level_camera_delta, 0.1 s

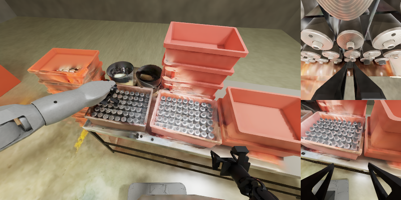R 336 576 124, 2 60 80, 100 -1 -2, 89. L -344 641 469, -56 82 11, -19 0 -98, 15. Base. Camera 743, 0 80 60, 100 0 0

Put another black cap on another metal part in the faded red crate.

R500500500500500500500 L495502501500500500494 B500500500
